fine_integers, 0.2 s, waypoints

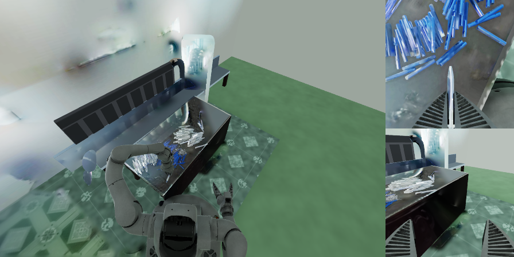R 337 -257 165, 93 1 -38, 1 -100 1, 119. L 442 162 34, -1 0 -100, -19 -98 0, 8. Camera -119 -40 1316, 64 2 -76, 6 -100 2
33654,-25709,16546,26058,296,17518,11886,44222,16243,3383,-31222,3071,89,816

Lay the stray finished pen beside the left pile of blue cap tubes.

33654,-25709,16546,26058,296,17518,11885,44130,15623,2493,-31232,3109,105,0
